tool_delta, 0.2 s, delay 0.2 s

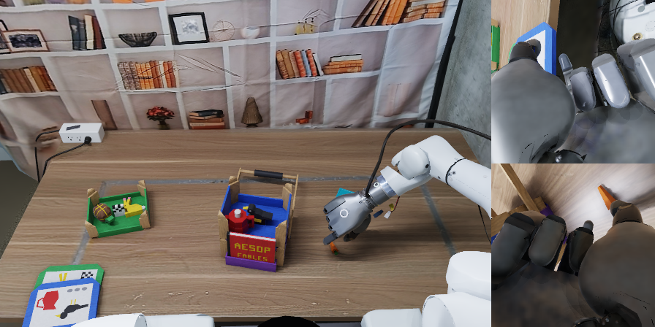R 235 905 671, -4 94 34, 99 0 11, 32, tips -61 -143 232, -59 -184 231, -28 -136 138, -7 -141 132, 7 -152 120. L -440 920 406, 78 16 61, -12 99 -11, 31, tips -65 147 221, -65 187 220, -32 148 126, -15 158 120, 5 162 111. Camera 963, -1 68 73, 100 1 0

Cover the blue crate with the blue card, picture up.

R500500500500500500502t500500500i500501500m500500500 L499515505505492496503i500500500m500500500r500500500
